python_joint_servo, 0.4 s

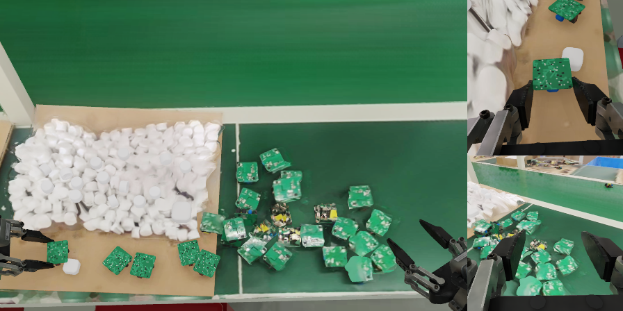R joints -98 45 67 130 51 -31 -24, 442 -266 170, 83 45 -32, 48 -88 0, 63. L joints 1 -23 40 -67 -39 -6 79, 487 332 17, 7 -70 -71, -99 -10 0, 41. Camera 109 16 1064, 47 -2 -88, -4 -100 0
right.servo_j([-1.713, 0.784, 1.171, 2.277, 0.886, -0.544, -0.410])
right.gripper.move(0.063)
left.servo_j([0.023, -0.396, 0.701, -1.177, -0.689, -0.102, 1.382])
left.gripper.move(0.041)

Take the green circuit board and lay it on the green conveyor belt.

right.servo_j([-1.654, 0.553, 1.056, 2.234, 1.009, -0.521, -0.365])
right.gripper.move(0.062)
left.servo_j([-0.036, -0.371, 0.692, -1.214, -0.692, -0.049, 1.422])
left.gripper.move(0.000)
